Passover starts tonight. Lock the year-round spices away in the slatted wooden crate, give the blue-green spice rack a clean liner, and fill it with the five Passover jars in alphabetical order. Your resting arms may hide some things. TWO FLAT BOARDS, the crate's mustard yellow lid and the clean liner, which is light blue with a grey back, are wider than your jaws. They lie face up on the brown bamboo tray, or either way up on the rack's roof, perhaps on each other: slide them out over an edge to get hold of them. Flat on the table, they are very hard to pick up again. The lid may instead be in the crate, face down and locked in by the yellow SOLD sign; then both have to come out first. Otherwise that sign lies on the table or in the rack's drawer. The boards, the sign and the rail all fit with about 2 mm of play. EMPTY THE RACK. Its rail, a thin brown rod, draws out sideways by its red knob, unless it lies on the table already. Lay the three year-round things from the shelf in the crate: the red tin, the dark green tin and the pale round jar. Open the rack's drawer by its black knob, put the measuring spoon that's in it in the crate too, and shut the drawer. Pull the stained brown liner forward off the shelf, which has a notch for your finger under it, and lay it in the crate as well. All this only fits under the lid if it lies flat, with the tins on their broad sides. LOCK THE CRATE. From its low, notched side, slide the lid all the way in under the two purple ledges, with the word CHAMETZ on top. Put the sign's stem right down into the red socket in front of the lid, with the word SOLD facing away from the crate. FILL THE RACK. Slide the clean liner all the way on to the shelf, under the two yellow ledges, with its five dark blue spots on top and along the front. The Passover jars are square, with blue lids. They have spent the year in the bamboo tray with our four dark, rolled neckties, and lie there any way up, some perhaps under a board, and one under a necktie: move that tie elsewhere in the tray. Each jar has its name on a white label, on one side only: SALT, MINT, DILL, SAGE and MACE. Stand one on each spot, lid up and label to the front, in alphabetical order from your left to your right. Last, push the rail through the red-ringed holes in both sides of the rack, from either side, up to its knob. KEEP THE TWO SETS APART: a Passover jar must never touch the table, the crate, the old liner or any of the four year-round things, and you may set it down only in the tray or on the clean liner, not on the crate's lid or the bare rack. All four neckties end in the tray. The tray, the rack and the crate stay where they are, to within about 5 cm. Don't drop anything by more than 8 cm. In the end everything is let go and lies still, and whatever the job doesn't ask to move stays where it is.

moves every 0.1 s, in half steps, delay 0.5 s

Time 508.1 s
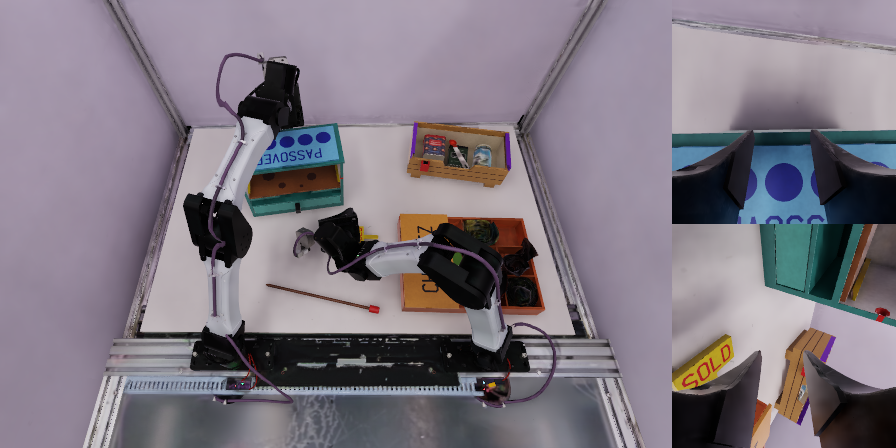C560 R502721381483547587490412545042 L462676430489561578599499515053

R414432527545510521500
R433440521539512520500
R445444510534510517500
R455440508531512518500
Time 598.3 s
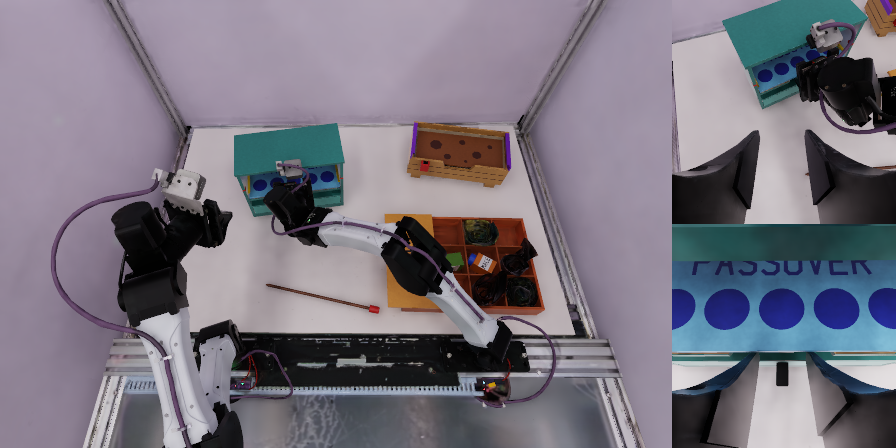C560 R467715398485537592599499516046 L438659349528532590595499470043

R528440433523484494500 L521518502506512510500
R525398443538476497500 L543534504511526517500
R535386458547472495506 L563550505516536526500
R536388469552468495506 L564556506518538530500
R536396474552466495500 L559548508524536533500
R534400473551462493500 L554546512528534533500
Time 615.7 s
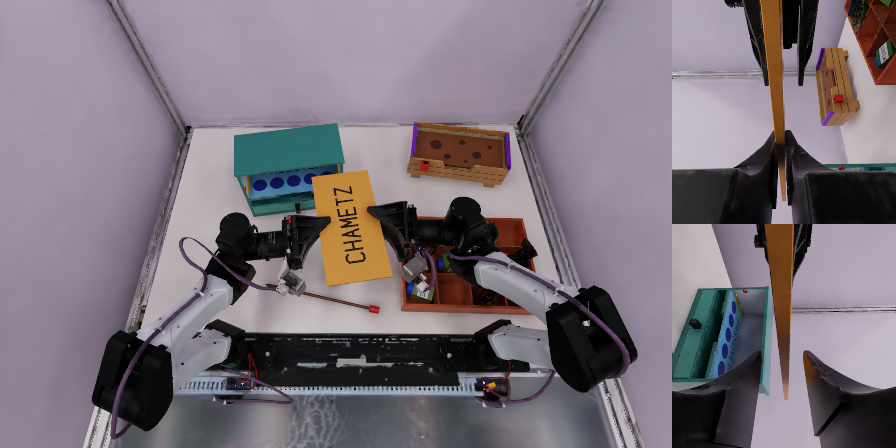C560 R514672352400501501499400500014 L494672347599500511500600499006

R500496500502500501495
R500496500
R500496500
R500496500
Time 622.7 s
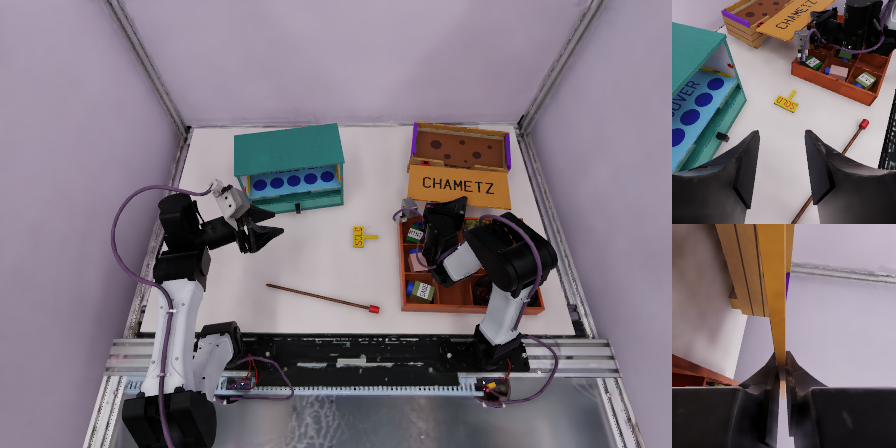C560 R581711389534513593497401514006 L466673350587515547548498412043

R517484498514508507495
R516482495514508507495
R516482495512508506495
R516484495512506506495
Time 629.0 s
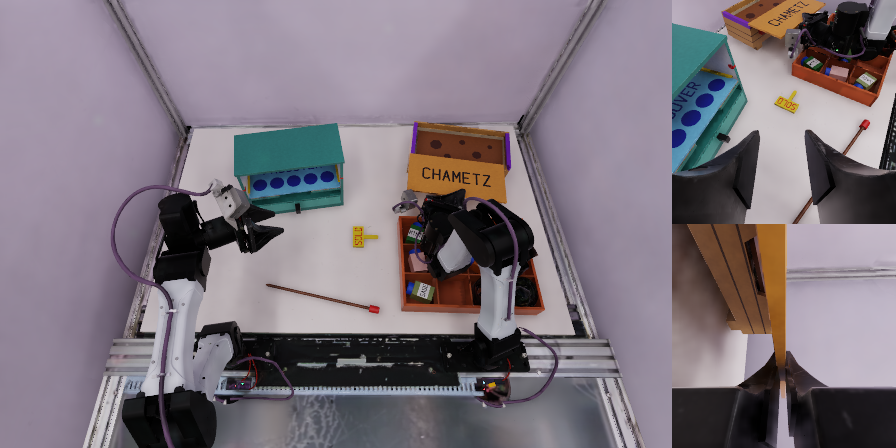C560 R582712397532503595503400502006 L466673350587514548548499412043

R507518495489504494495
R507518495489504494495
R506516497491504495495
R506516497491504495495
R506514497491504495495
R506512497493504496494
R506510497493504496494
R505506496
R504504497
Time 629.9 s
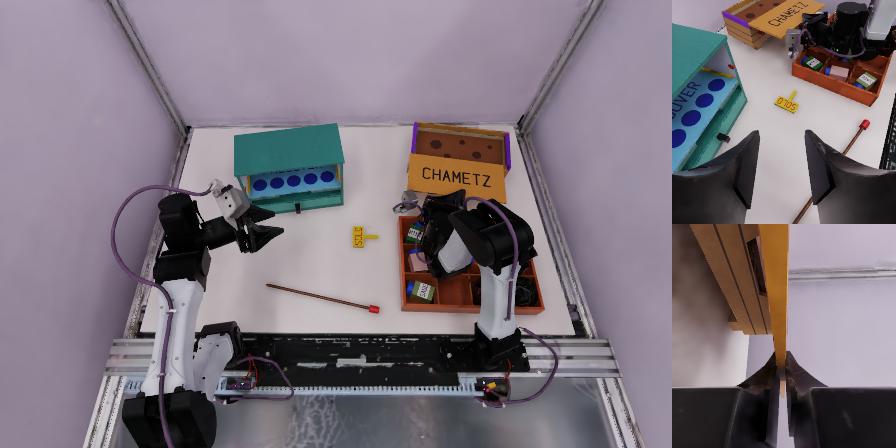C560 R582712397532504595503400503006 L466673350587514548548499412043

R504504497
R506502497
R509500496
R512498495
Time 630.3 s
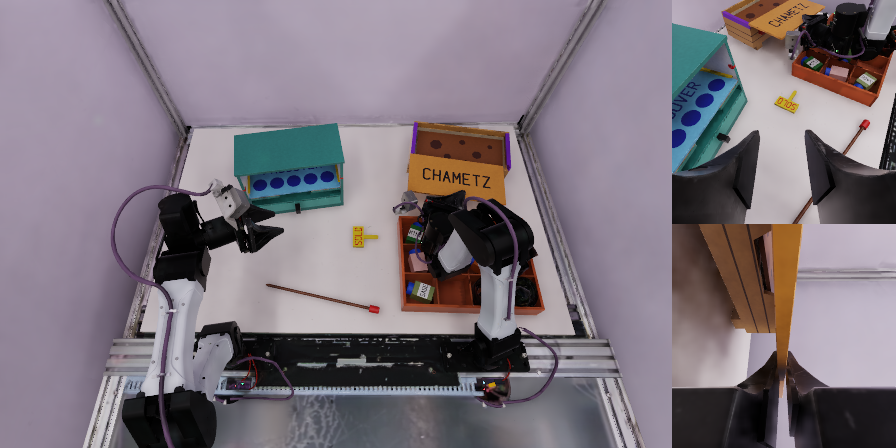C560 R582714397532505594503400505007 L466673350587514548548499412043

R514496494
R517494493
R517492493
R509492496
R501494498
R491494500504496505494
R488496501504496505494
R488496501504496505494
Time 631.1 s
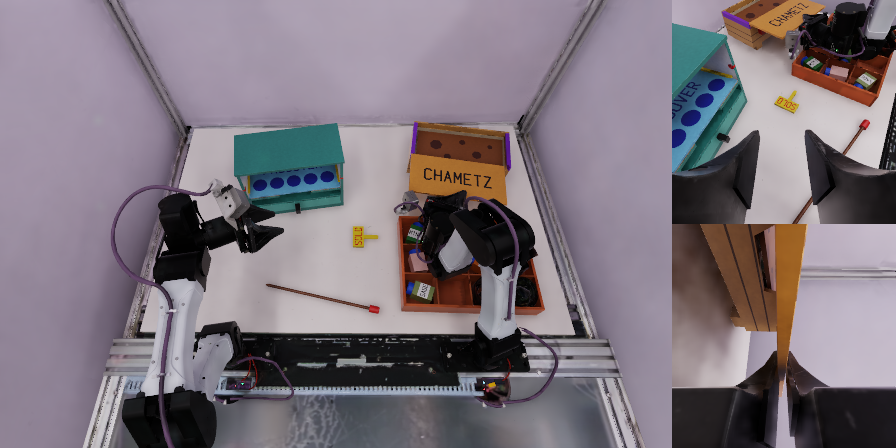C560 R584714396534506594502400506007 L466673350587514548548499412043

R488496501504496505494
R488496501504496505494
R488496501504496505494
R488496501504496505494
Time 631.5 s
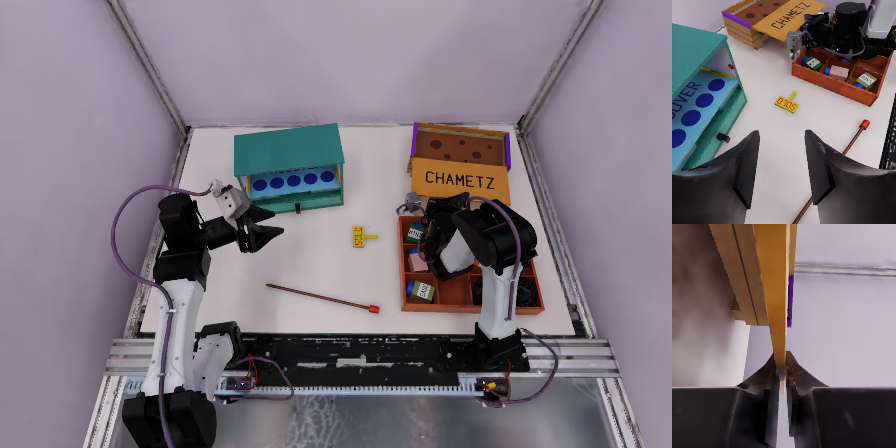C560 R585715396535507593500400508007 L466673350587514548548499412043

R489496499504496505494
R491496500504496505494
R491496500505496503494
R493496501505498503494
R495496502
R495496502
R495496502
R495496502
R499498511
R502498519502502501494
R502498526
R500496531
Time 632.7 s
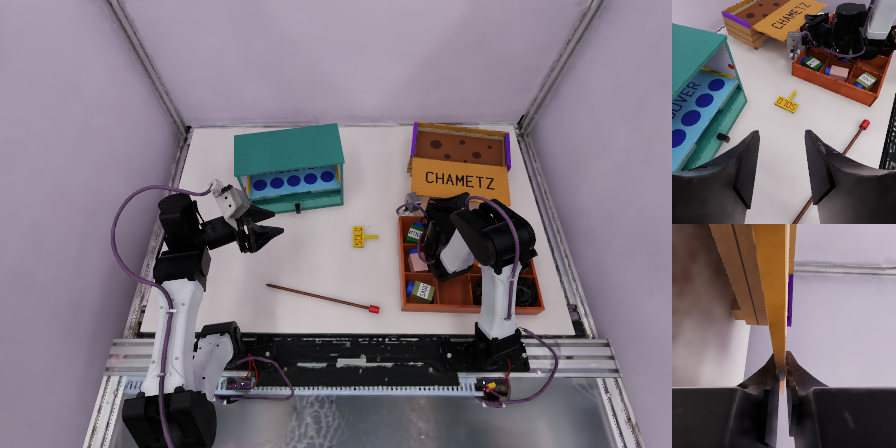C560 R585715395535507593500400507007 L466673350587514548548499412043

R500496534
R500494534502500501494
R501494537
R504494540
R503494538
R502494530
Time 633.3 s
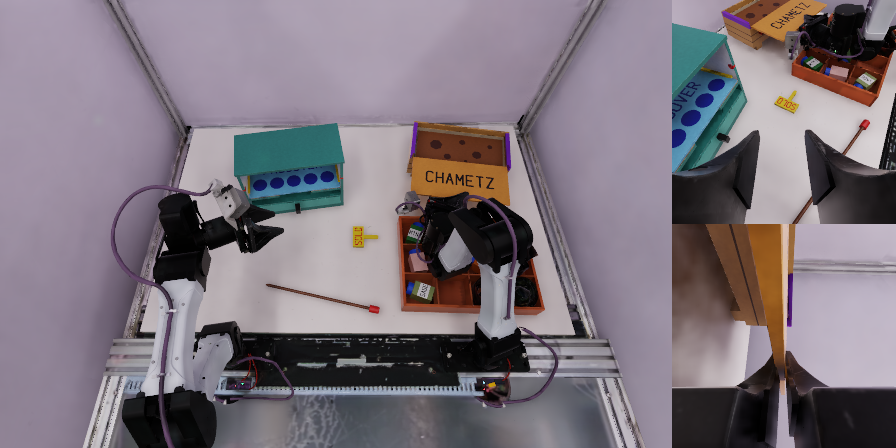C560 R585715397537506593501400506006 L466673350587514548548499412043

R502494526
R501494523
R501494523
R501494523
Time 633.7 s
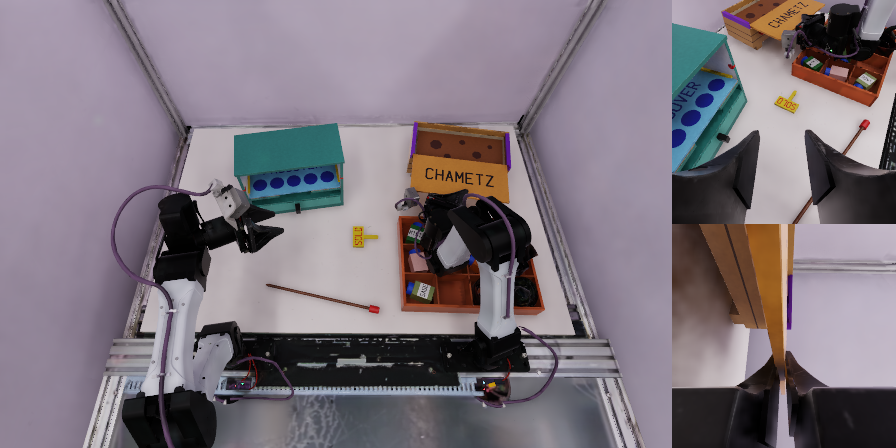C560 R585715399539506592501400506006 L466673350587514548548499412043

R501494521
R501496516
R501496516
R499496515
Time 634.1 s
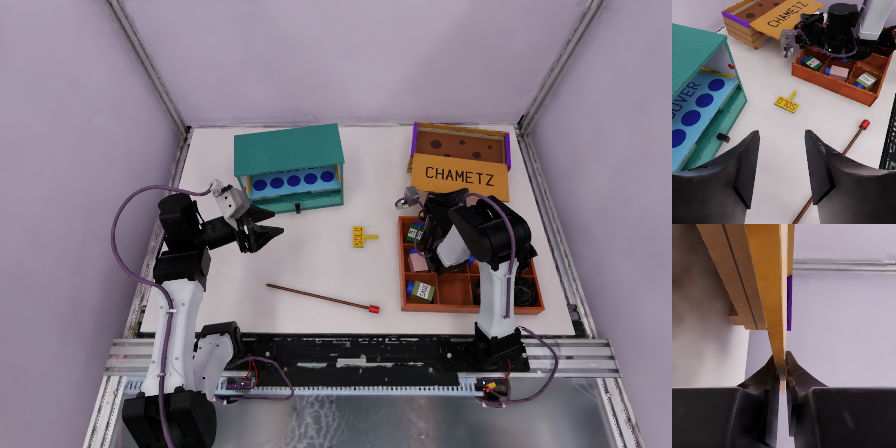C560 R585715400539506592501400506006 L466673350587514547548499412043

R497496510
R496496507
R497496505
R496498503
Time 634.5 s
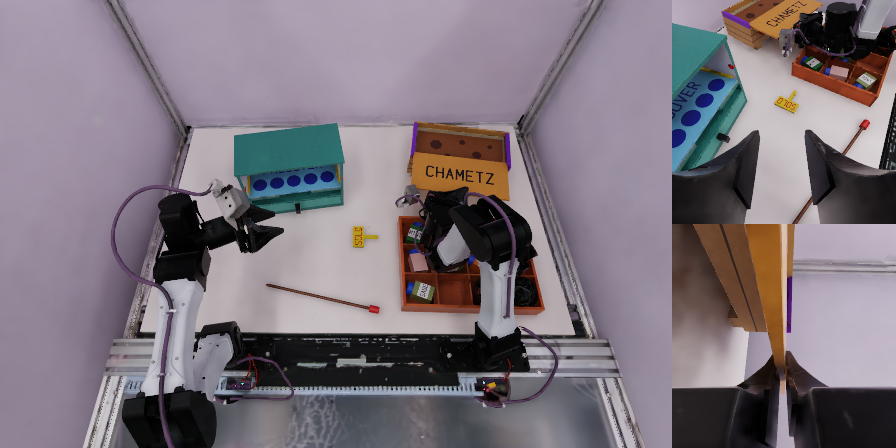C560 R586714401538506592501400506006 L466673350587514547548499412043

R496498503
R496498503
R496498503
R499498520503498499494
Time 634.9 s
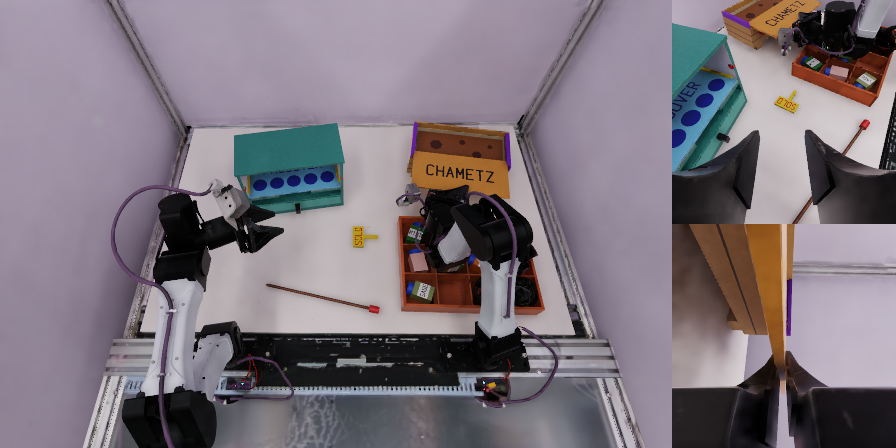C560 R586714402538506592501400506006 L466673350587514547548499412043

R504498536
R506498550505498498494
R507498551505498498494
R507498547505498498494
R505496543505498498494
R503496529
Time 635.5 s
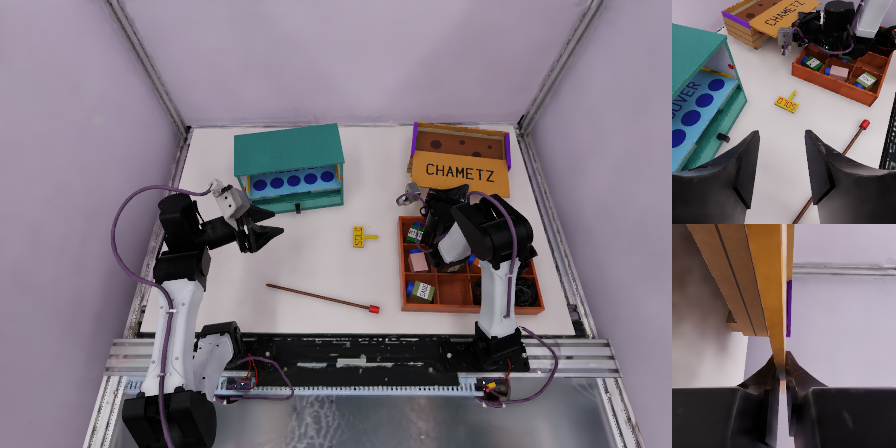C560 R586714404538506592501400506006 L466673350587514547548499412043

R502496519
R499496506
R498498504
R497498501503500499531
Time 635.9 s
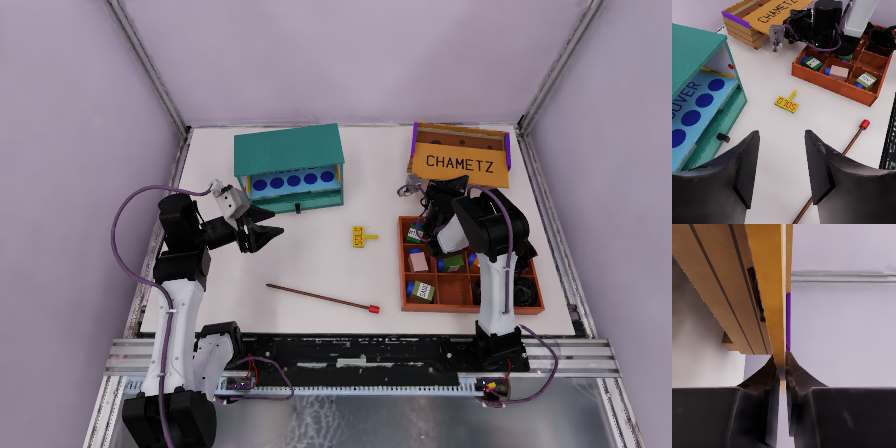C560 R588715412537503593500400503006 L466673350587514547548499412043

R497498501503500499531
R497492501504500500527
R500466500514502503500
R500464500516502504500
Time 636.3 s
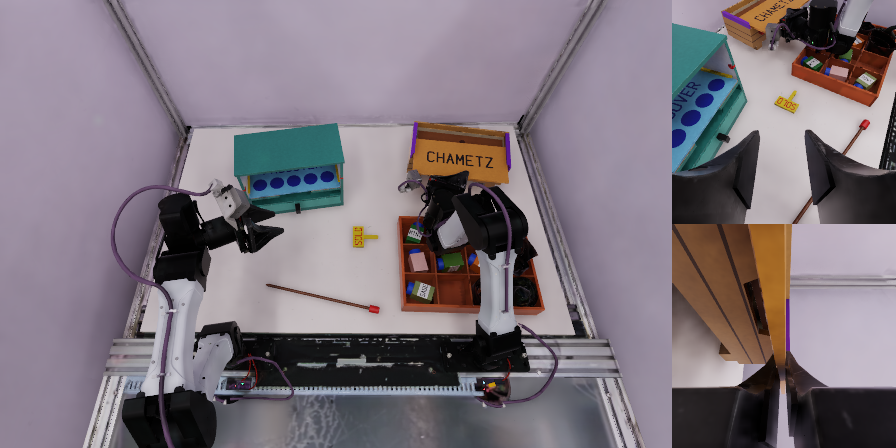C560 R588715414537503593500400503006 L466673350587514547548499412043

R500466500516502504500
R500466500514502503500
R494464481512502504500
R489460460506502505500
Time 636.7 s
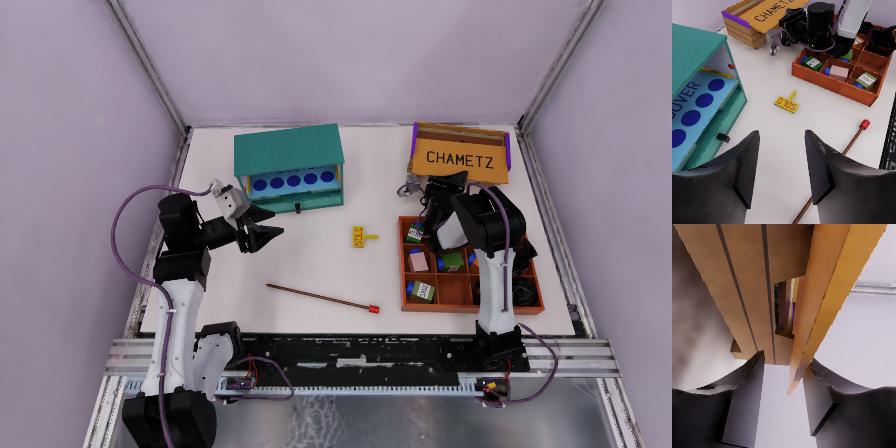C560 R588719414536507593498400509036 L466673350587514547548499412043

R485460443502500505500
R485456429498502508500
R487454430494506517500
R493462431484508523500
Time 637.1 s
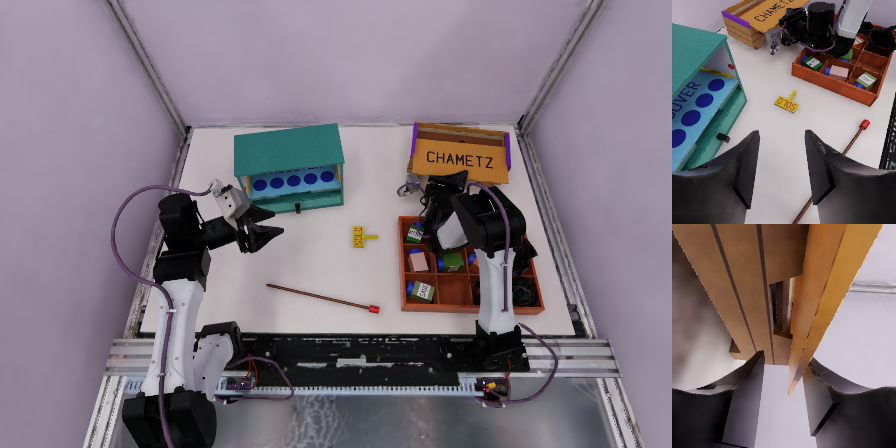C560 R588718414536506593498400507036 L466673350587514547548499412043

R500484439483512536500
R505508446486516545500
R506538454485520551510
R506560454482520552510
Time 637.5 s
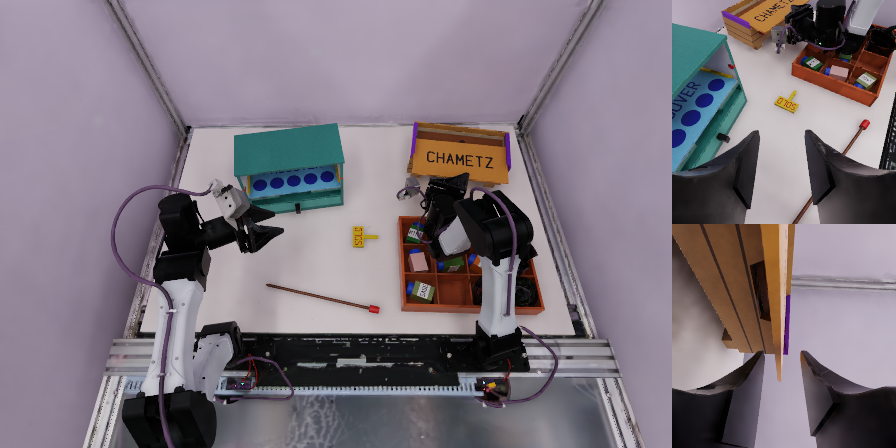C560 R585712407534507594500400507036 L466673350587514547548499412043

R507552456485520555507
R507534461491522556500
R507524465495522558500
R503520472497522557500
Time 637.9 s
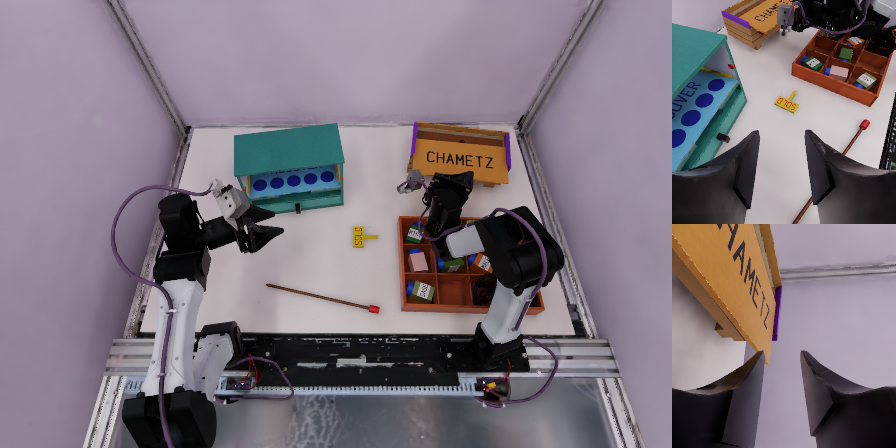C560 R584705402535514593519402507038 L466673350587514547548499412043

R499520479497520557500
R501520485498520560500
R503518490498520560500
R502516492498520560500
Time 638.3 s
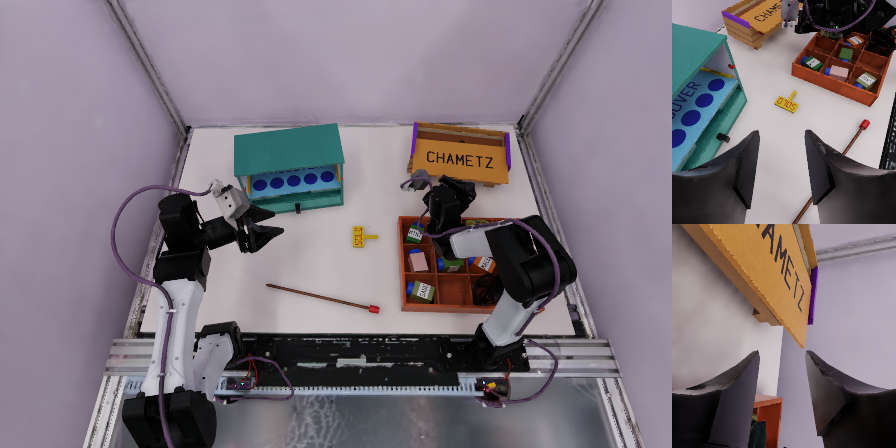C560 R585711397537528589543410511046 L466673350587514547548499412043

R499514497498520560500
R497512501498520560500
R497512505498520560500
R496510507498518560500
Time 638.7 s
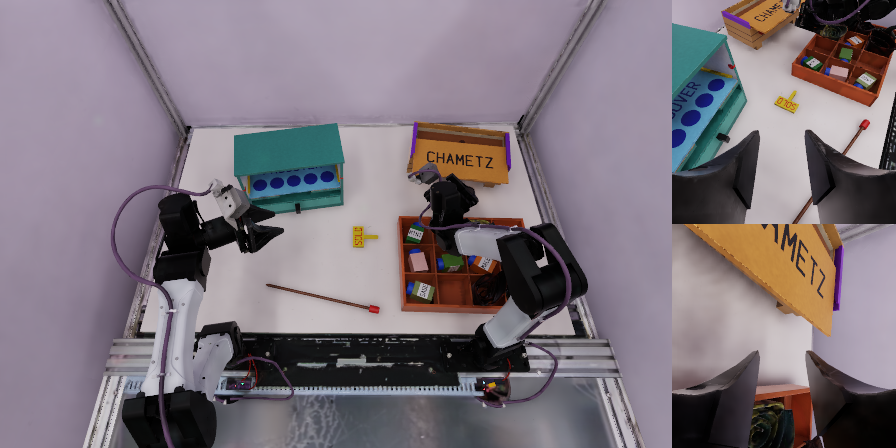C560 R584713395535538586565424507046 L466673350587514547548499412043

R494510511498518560500
R493512514498518560500
R492512516498516555500
R492516516498514551500
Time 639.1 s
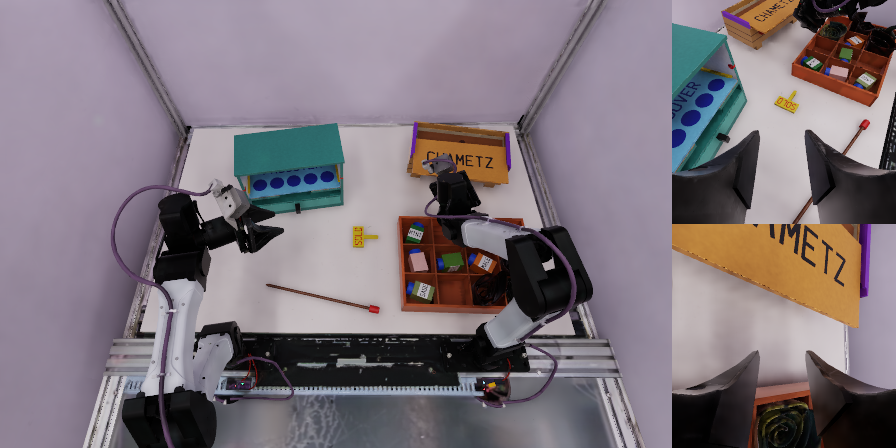C560 R584715397531547582583444500046 L466673350587514547548499412043

R492522512495512545500
R493528510493512539500
R493524510492510537500
R494522512493510535500
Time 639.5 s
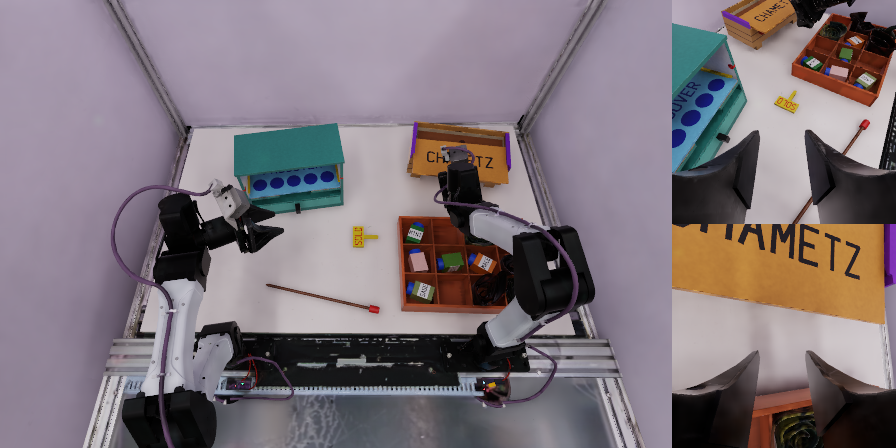C560 R584714400524553581595468492046 L466673350587514547548499412043

R496518512493510530500
R497516505493508521500
R498516499495506513500
R498514495494504508500
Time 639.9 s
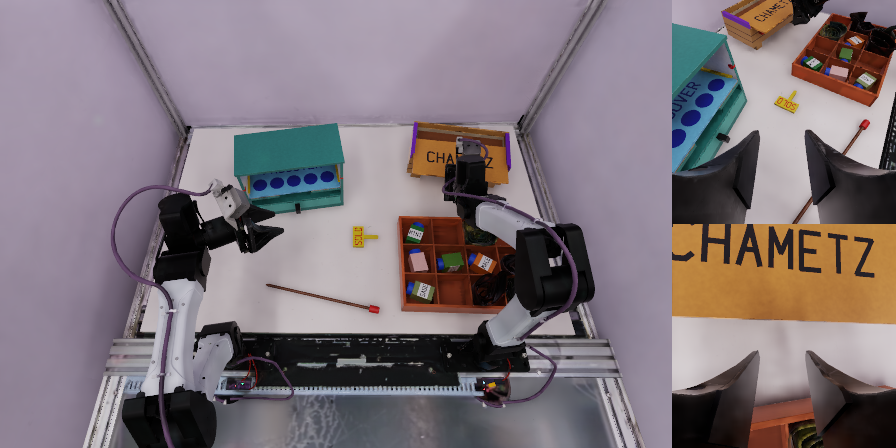C560 R583716403518557580598487487046 L466673350587514547548499412043

R503514495495504504500
R503514495494504503500
R505512496495504502500
R505512496495504502500
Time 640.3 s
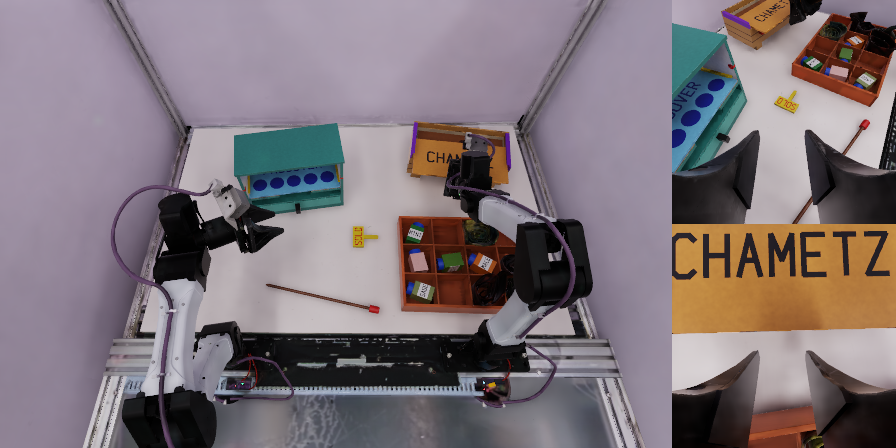C560 R583716405514559580599498485046 L466673350587514547548499412043

R504508497
R503502499
hold
R502496501
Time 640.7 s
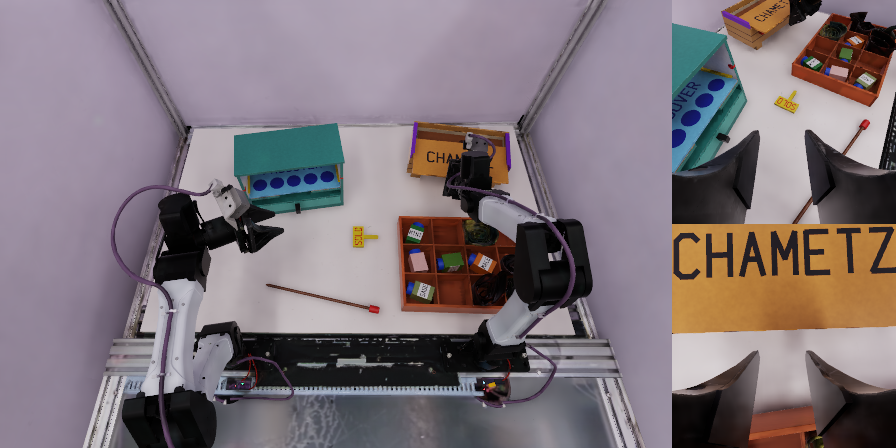C560 R582717405513560579599500484046 L466673350587514547548499412043

hold
hold
hold
R492498512
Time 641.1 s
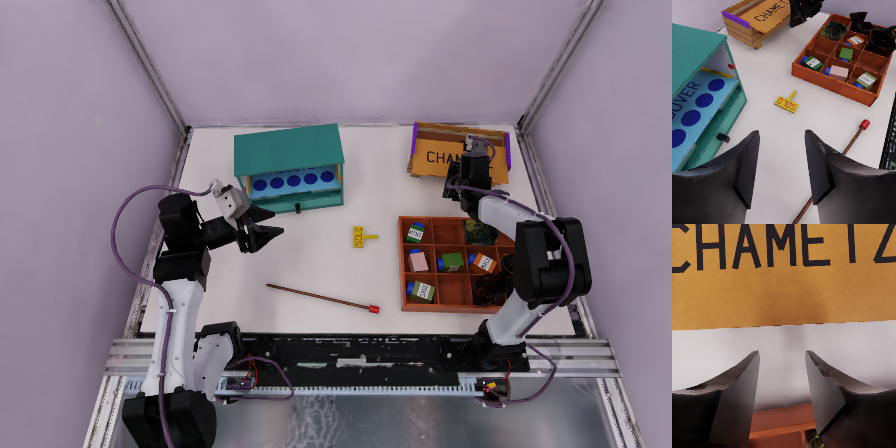C560 R583718404513562578599500483046 L466673350587514547548499412043

R483498520
R482498531
R483502532
R491504531
R498504530
R506502537
R508500540
R509500531
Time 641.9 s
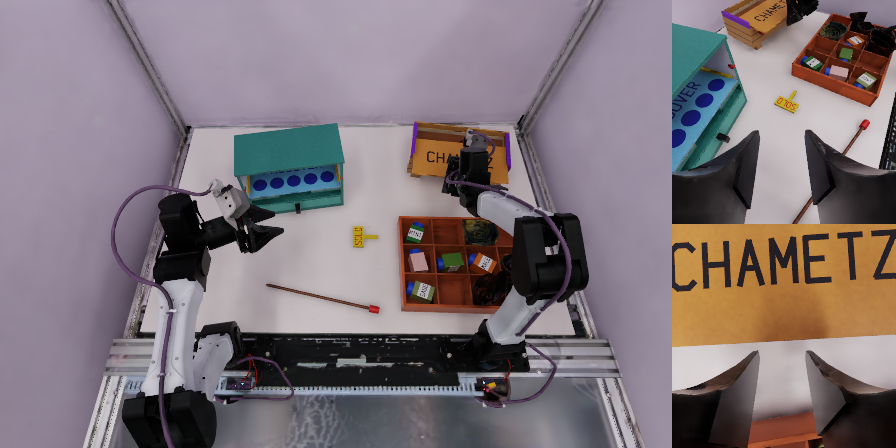C560 R582717409514561578598501482046 L466673350587514547548499412043

R510500528
R509500522
R507498526
R508498524
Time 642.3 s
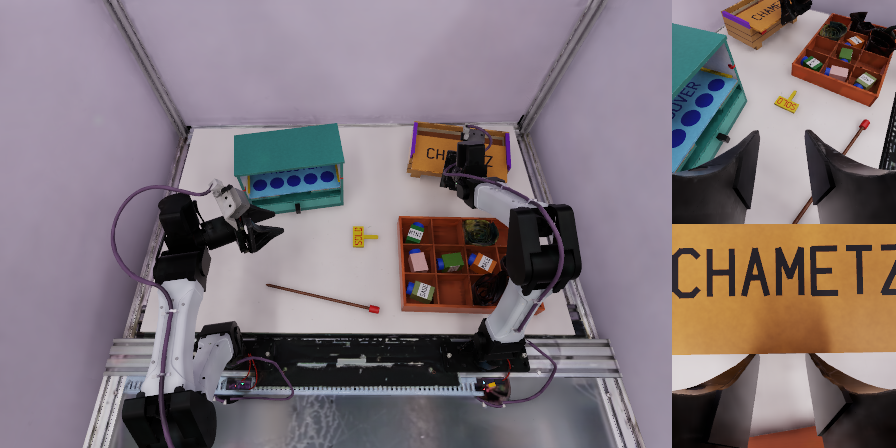C560 R582718414514561578598500482046 L466673350587514547548499412043

R507500522501494498500
R506500519501494498500
R507498522502494496500
R505498521502494496500
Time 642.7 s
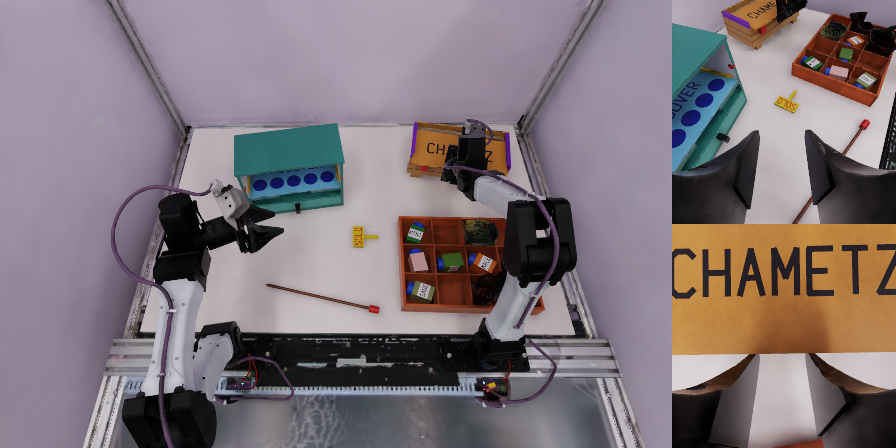C560 R584718418515561577598501480046 L466673350587514547548499412043

R503498515
R500498509
R499498506
R497498505
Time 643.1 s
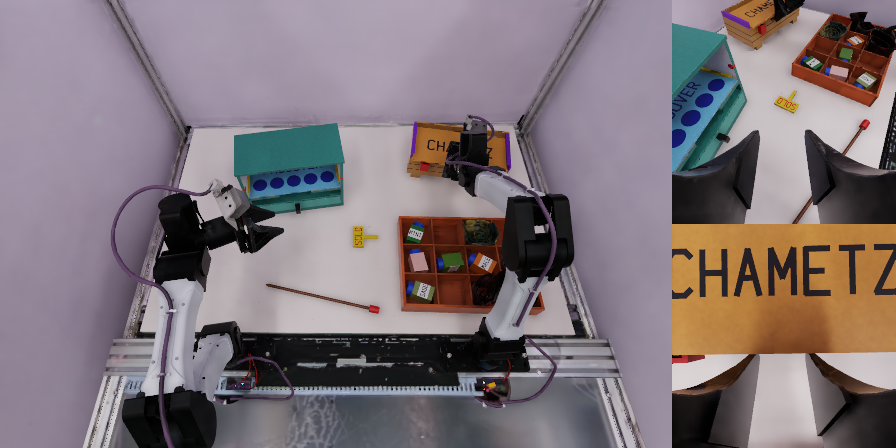C560 R585718420514562577598501481046 L466673350587514547548499412043

R499498506
R497498505
R497498505
R498498504
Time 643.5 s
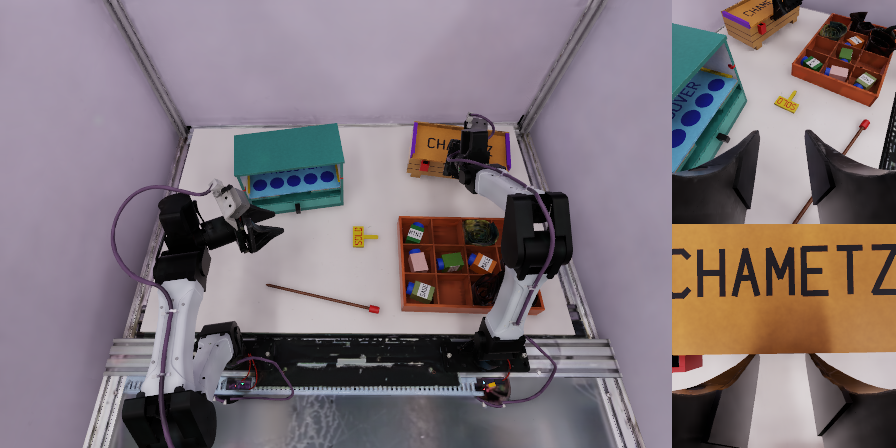C560 R586718422515561578598501481046 L466673350587514547548499412043

R498498504
hold
hold
hold
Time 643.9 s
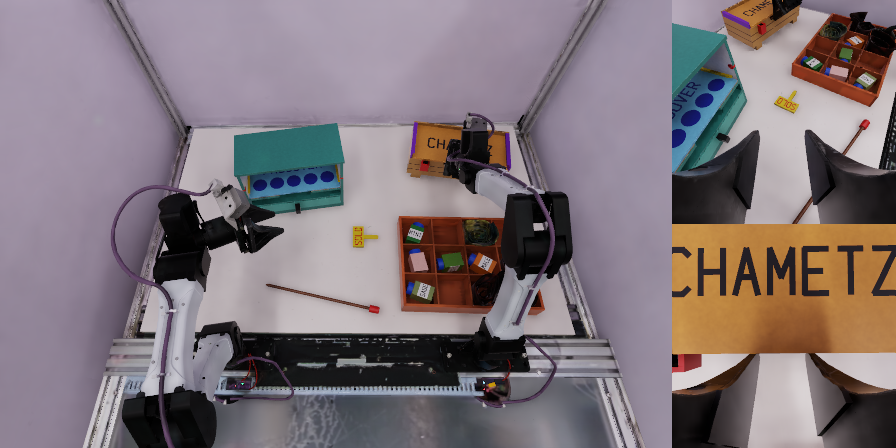C560 R586718422514562578598500483046 L466673350587514547548499412043

hold
hold
R501498507
R501498512
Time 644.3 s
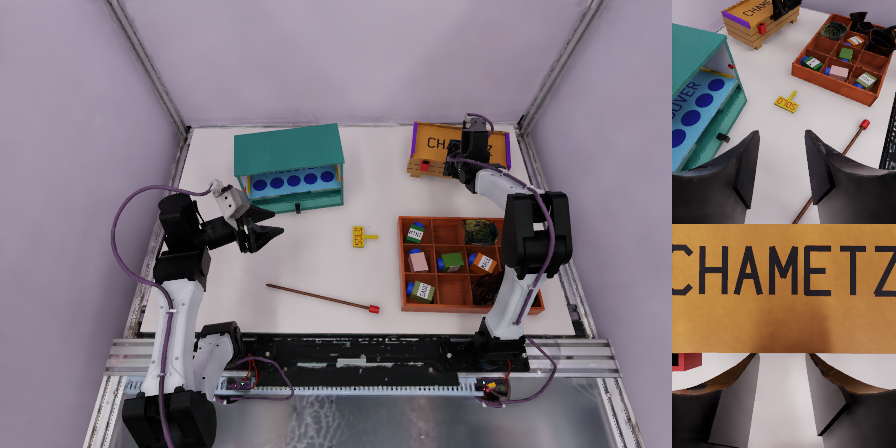C560 R585718422513561578599500483046 L466673350587514547548499412043

R502498510
R501498507
R502494505
R502494505
R502494505
R502494505
R502494505
R502494505
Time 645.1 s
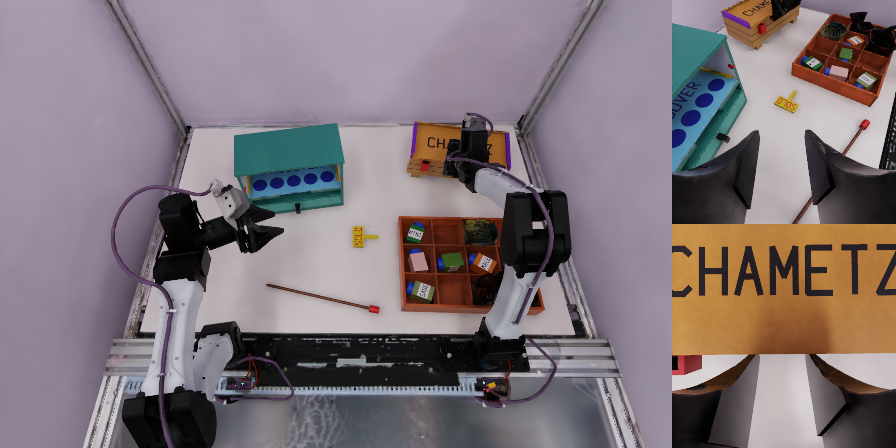C560 R585718423513562578599499483046 L466673350587514547548499412043

R502494505
R502494505
R502494505
R496492491
R491488475500498500500
R485482447499494497500
R479478419499492497500
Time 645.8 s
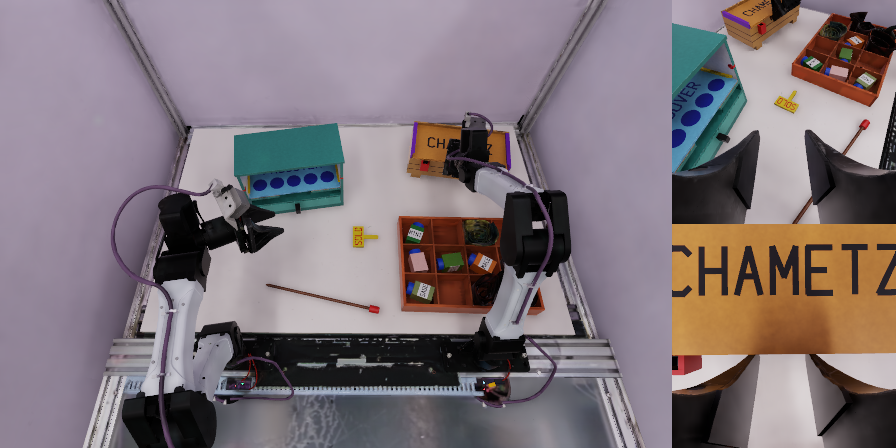C560 R585718423513562577599500483046 L466673350587514547548499412043

R459474400490480493500
R440468399486468488500
R439478417484468487500
R430506405473462484540
R429530393463458481540
R424538386458454476531
R418536383457448475505
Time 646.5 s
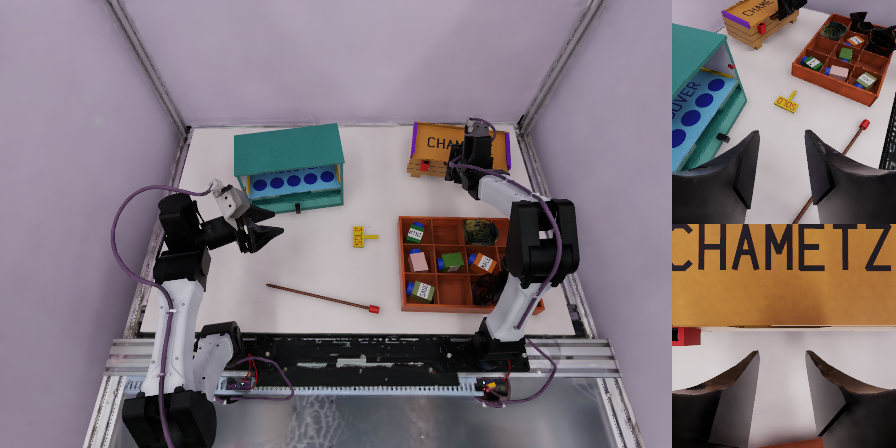C560 R584712416512559580599498487046 L466673350587514547548499412043

R420534384457448473500
R424532386457448473500
R428528391460448473500
R429518398464448474500
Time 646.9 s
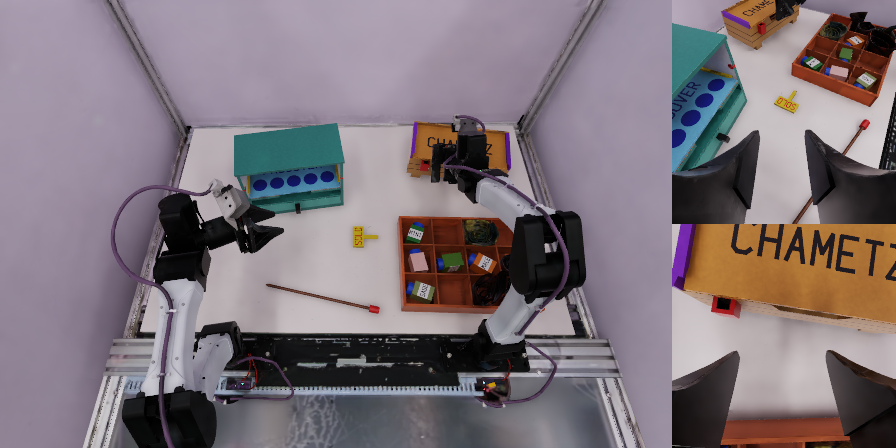C560 R574709410502563578600492505086 L466673350587514547548499412043

R430512405465448475500
R432512406465448475500
R433518407464446474500
R437532404461446471500
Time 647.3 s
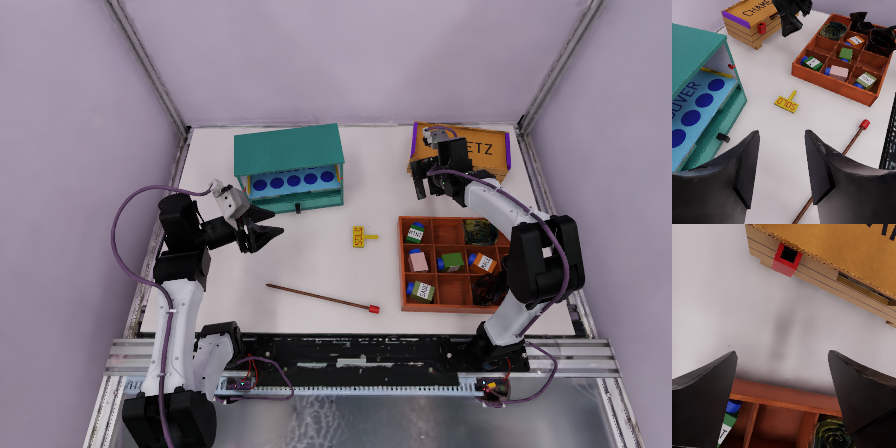C560 R561712400491573568594484530088 L466673350587514547548499412043

R440544403457446469500
R442554403457448466500
R444552404457448466500
R446548404457448466500
